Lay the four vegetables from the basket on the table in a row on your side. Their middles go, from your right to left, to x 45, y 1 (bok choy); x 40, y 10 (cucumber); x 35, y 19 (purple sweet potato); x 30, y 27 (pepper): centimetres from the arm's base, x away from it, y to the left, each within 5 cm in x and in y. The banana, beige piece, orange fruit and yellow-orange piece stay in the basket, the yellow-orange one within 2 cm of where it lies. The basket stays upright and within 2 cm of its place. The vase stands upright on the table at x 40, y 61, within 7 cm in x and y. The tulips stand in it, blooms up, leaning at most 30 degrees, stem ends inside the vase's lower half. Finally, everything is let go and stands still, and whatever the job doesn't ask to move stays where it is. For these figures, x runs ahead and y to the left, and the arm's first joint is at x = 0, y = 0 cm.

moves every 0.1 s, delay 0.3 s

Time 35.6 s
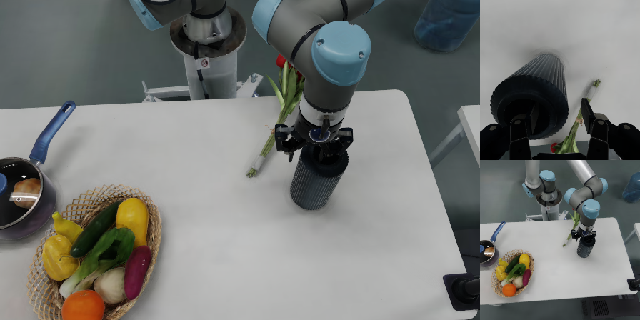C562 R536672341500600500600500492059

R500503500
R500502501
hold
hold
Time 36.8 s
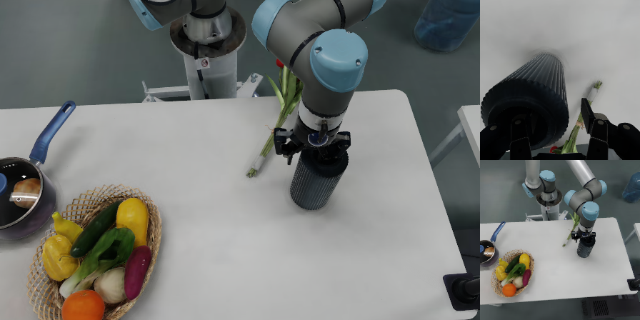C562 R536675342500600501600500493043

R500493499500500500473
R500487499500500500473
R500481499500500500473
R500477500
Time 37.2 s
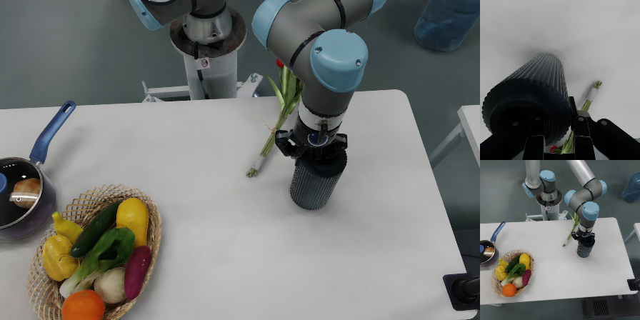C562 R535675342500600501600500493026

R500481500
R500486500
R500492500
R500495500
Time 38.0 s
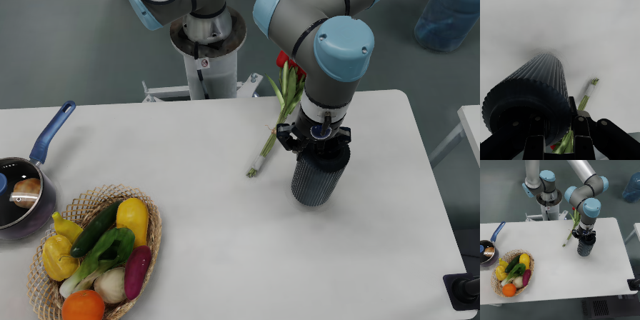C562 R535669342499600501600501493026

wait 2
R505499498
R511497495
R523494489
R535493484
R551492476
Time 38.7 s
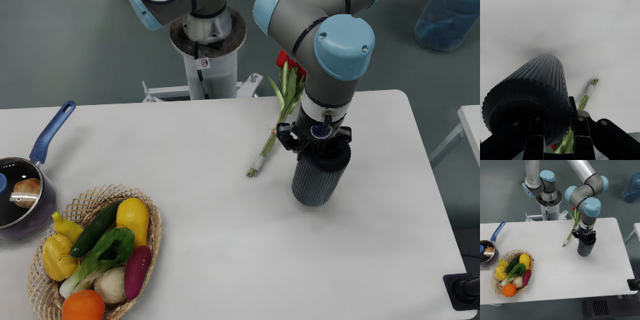C562 R536668341500600500600500492026

R564492470
R569500467
R571510466
R562520471
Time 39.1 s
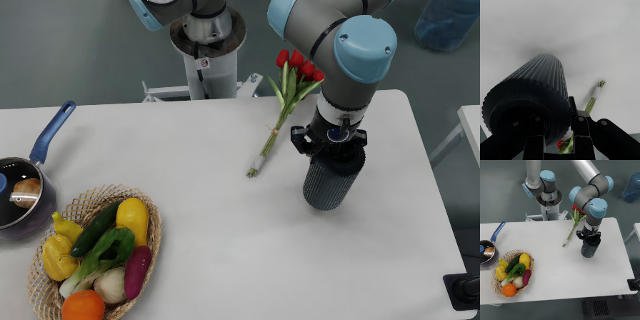C562 R543666337500600500600500492026

R553528475
R538530483
R525529489
R515522494
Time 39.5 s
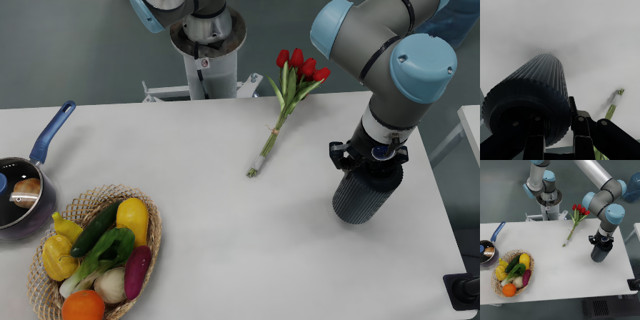C562 R559667329500600500600500493026

R508515497
R504509499
R502506500
R501504500
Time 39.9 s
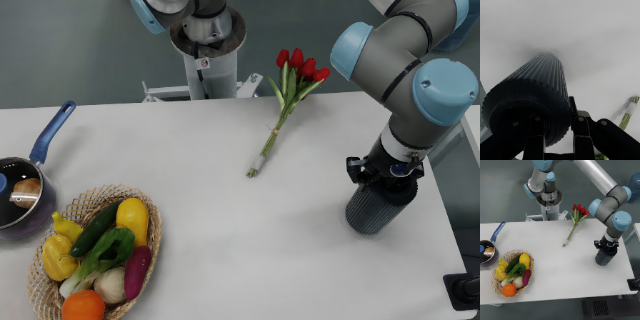C562 R567673326500600500600500492026

R501502501
hold
hold
hold
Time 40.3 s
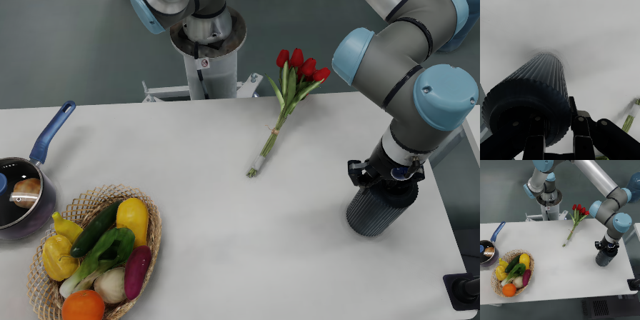C562 R567675325500600501600500492026

hold
R499499500500500500520
R499499500500500500519
R499499500499500500519
R499499500499500500520
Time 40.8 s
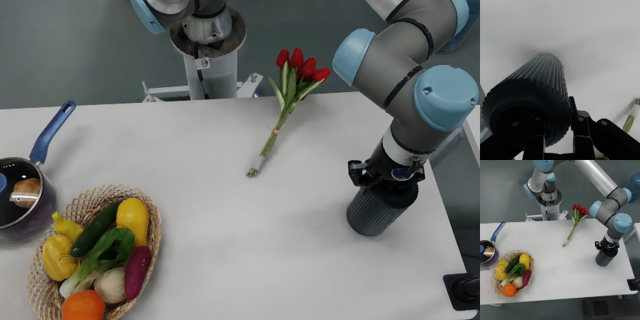C562 R567675326500600501600500492026

R499492500499500499512
R500485500
R500469500
R500455500
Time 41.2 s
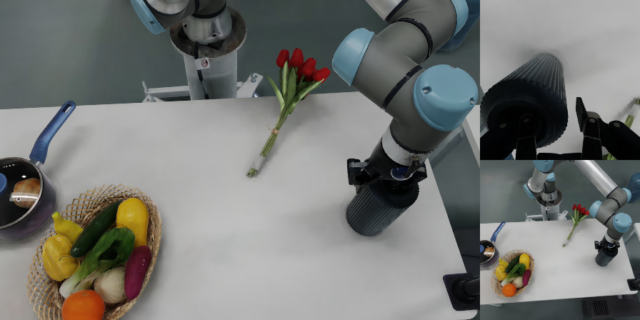C562 R567675326500600500600501492045

R493446512500503500500
R485443525499506501500
R473464546497510501500
R463487562496514501500
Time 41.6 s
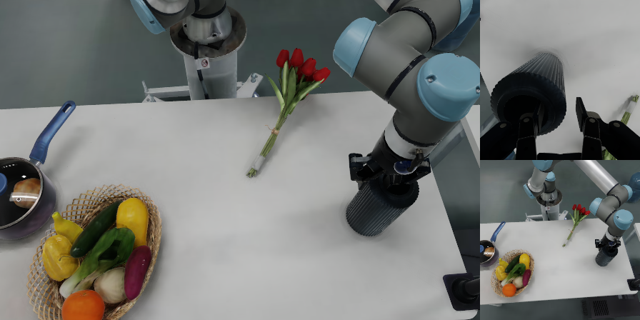C562 R567667326500600500600500492046

R455509575495517502500
R450523582495519502500
R448531586494519502500
R446535588494520502500
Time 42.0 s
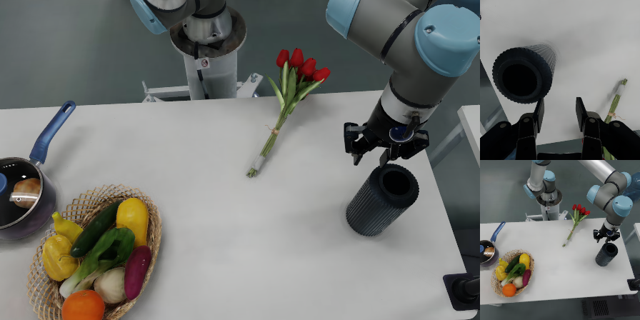C562 R560659337499600498599501483046

R447539586494519502500
R448543584495519501500
R451550576495517501500
R453556569496516501500
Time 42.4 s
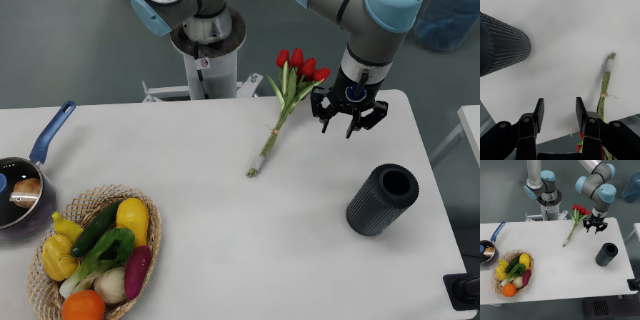C562 R549665356497600494595501469046

R460558556496513501500
R465559546497510501500
R474551533498507501500
R480543523499505501500
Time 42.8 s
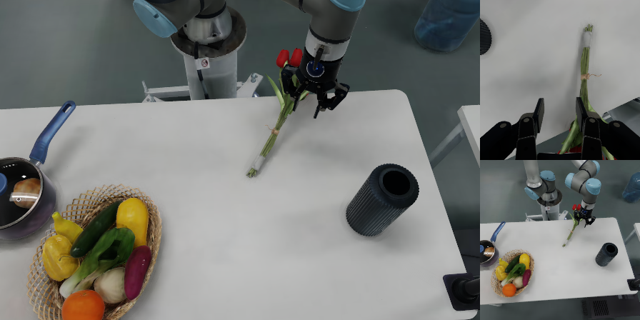C562 R538676375495599490590500456046

R488530514499503500500
R493519508
R496511504
R498506502
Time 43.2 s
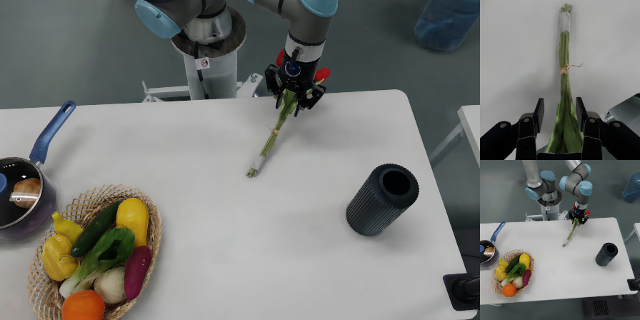C562 R530690384493599488586500449046

R499503501
hold
hold
hold
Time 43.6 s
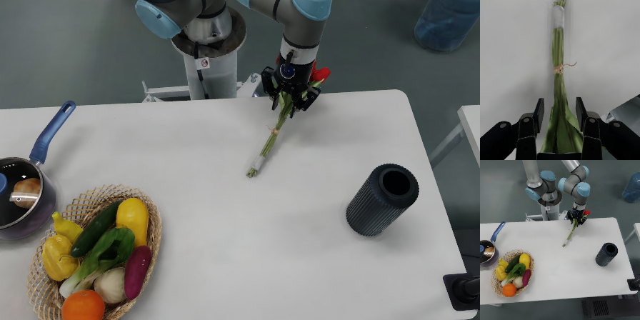C562 R529692385493599488586499448046

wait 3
R500506499
R500513498
R499522497
R498529496
R497531496
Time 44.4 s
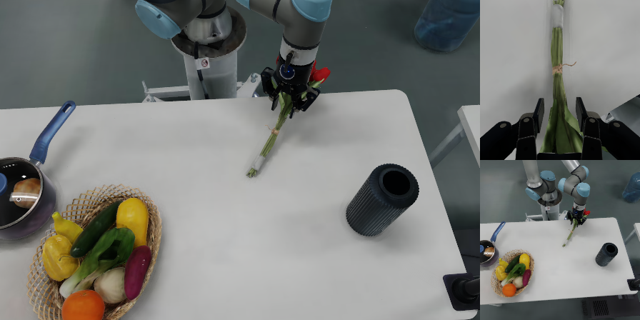C562 R529693385493599488586500448046

R497531496
R498524497
R498516498
R498510499
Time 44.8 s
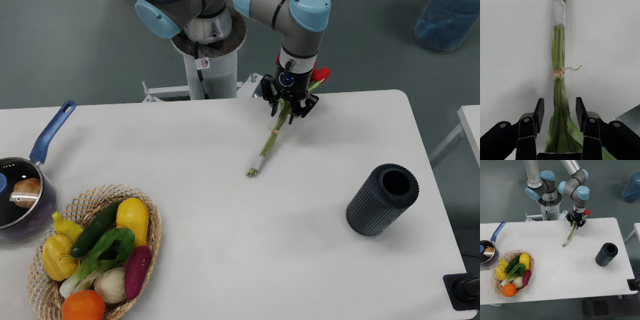C562 R529699384493599488586500449046

R499505500
R499503501
R499502501
hold
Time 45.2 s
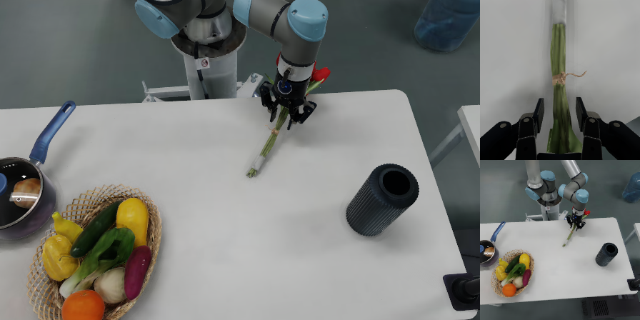C562 R529703384493599488586500449046

hold
hold
hold
R500499500500500500460
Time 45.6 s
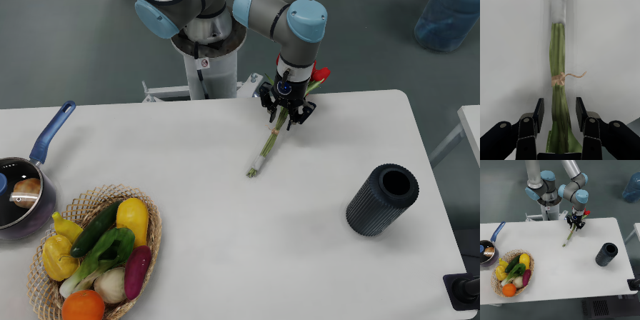C562 R529704384493599488586500449046

R500499500500500500460
R500499500500500500460
hold
R500499499500500500470
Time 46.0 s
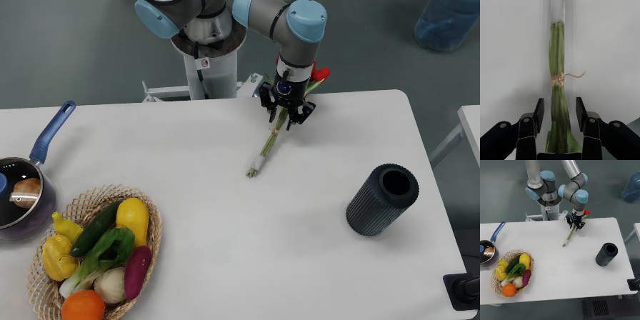C562 R528704384493599488586500449045

R501499499500500500479
R501495499500500500480
R501490499500500500481
R501478498500500500481
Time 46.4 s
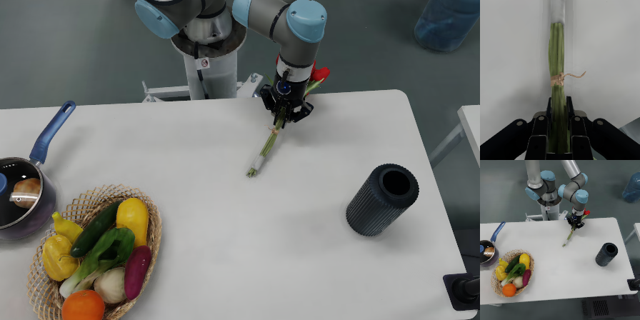C562 R528704384493599488586500449019

R502469497
R504461495
R507457492
R507462492
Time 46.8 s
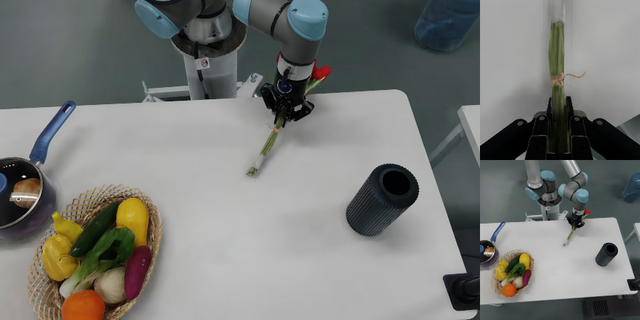C562 R529701384493599488586500449019

R507467492
R505478494
R503486496
R502493497
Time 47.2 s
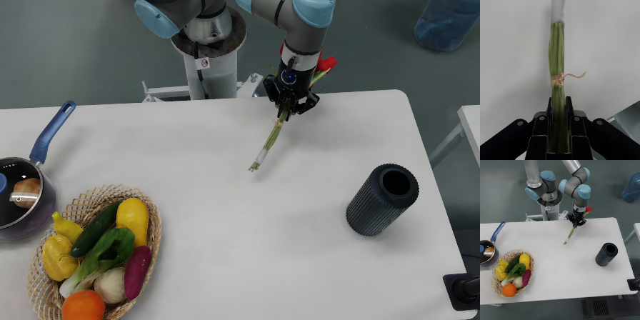C562 R530691382493599488586500449019

R501496499
hold
hold
hold
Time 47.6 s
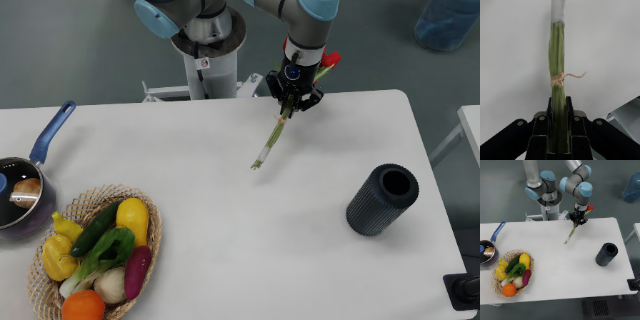C562 R531688381493599488586500449019

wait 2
R504495497501502499490
R509490495502504497490
R518477488504508494490
R526467483506511491490
R536451475509516487490
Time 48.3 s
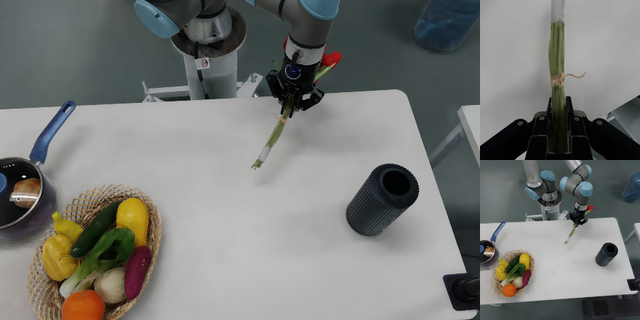C562 R531687381493599488585500448019

R544439468512519484490
R550428461514522482490
R553422456515524480490
R553418451515526479490
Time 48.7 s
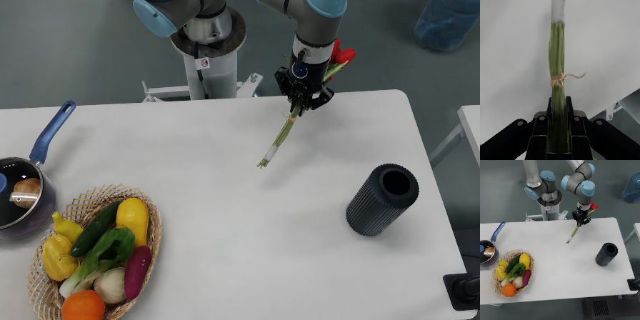C562 R538678376501600494579496439019

R553417448516527478490
R551417444517528477490
R551418441517529476490
R550420436518530475490
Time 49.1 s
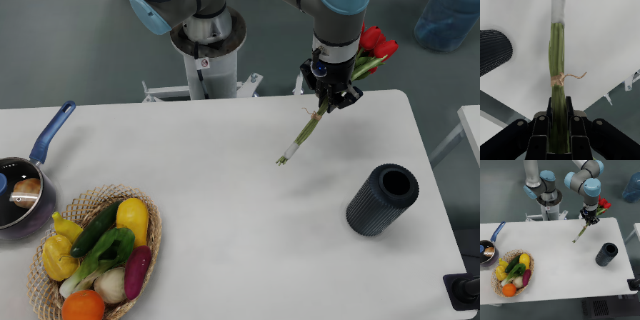C562 R550661367516599503567492426019

R549422433518531474490
R549427428519533473490
R550431424520534471490
R550442422521535471490
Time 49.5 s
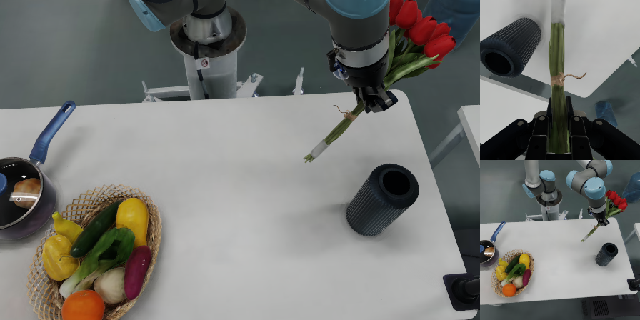C562 R562641353537592510545492411019

R549450420522536470490
R545472428520532473490
R540490436517528476490
R531506452513520482490
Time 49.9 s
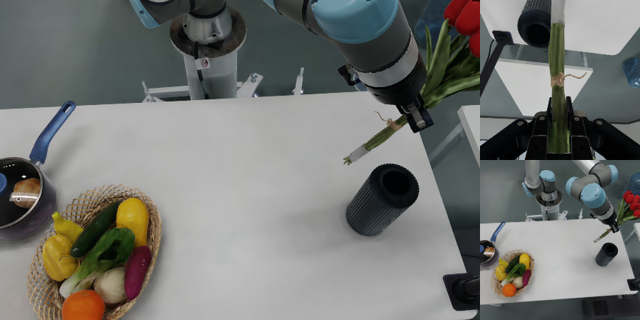C562 R576623333563577509513501401019

R523516466509514488490
R515516479506509492490
R509513488503505496490
R504510494502503498490
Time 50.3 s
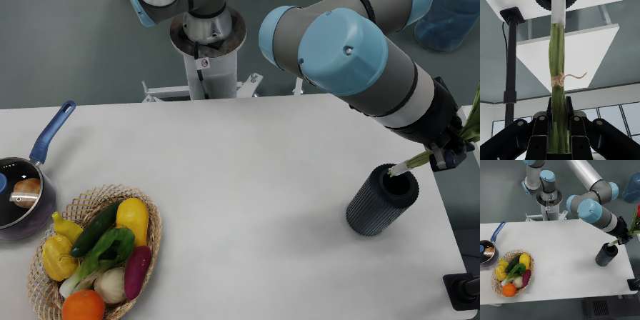C562 R585619319577564503494513401019

R502507497
R501505499
R500504499
R500504500
